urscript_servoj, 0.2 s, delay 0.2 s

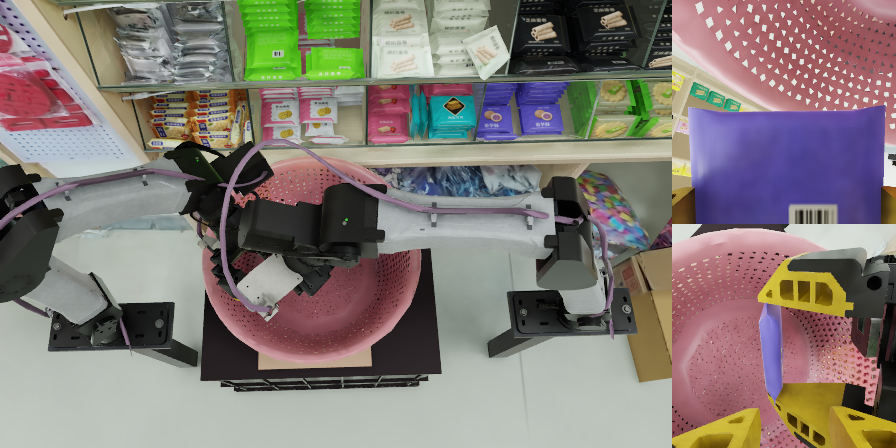R joints 84 117 112 -61 1 -53, 50 85 184, 5 40 -91, 67 66 33, 30. L joints -54 91 52 -47 50 -112, 53 109 109, -60 -48 -64, 75 -62 -23, 75. Camera -173 -3 979, 34 1 -94, -3 -100 -2
servoj([1.4711, 2.0495, 1.9547, -1.0591, 0.0102, -0.9201]) # right
rq_move(174) # right
servoj([-0.9413, 1.5967, 0.9148, -0.8266, 0.8807, -1.9557]) # left
rq_move(51) # left

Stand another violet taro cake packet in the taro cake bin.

servoj([1.4821, 2.0784, 1.9613, -1.0740, 0.0017, -0.9228]) # right
rq_move(171) # right
servoj([-0.9357, 1.5554, 0.9130, -0.8553, 0.9109, -1.9673]) # left
rq_move(59) # left
